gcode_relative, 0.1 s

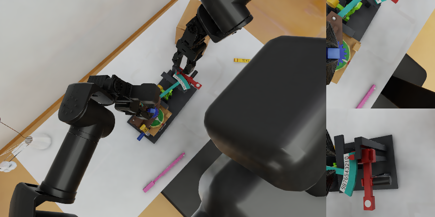R 321 -152 230, -2 25 -97, -100 -2 1, 22. L 278 42 258, -38 -26 -89, -59 80 2, 16. Camera 140 119 1049, 14 -14 -98, -70 -71 0

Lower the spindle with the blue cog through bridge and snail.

T1 G91 G1 X0.0 Y0.0 Z0.0 A0.0 B0.0 C0.0 S23.1
T2 G91 G1 X0.0 Y0.1 Z-3.8 A0.0 B0.0 C0.0 S0.0
